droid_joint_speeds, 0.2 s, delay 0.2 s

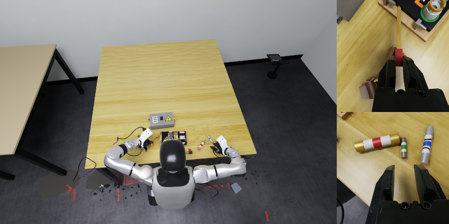R joints -38 -98 84 10 81 -31 37, 238 -280 38, 58 51 -63, 65 -76 -1, 25. L joints -107 89 -123 -20 -81 10 -13, 271 145 56, 37 -48 -79, -79 -61 0, 10. Camera -199 20 1181, 53 -1 -85, -3 -100 -1

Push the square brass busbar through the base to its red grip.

[0.00, 0.00, 0.00, 0.00, 0.00, 0.00, 0.00, 0.69, 0.35, -0.81, 0.15, 1.38, 0.25, -0.81, -1.18, 1.00]
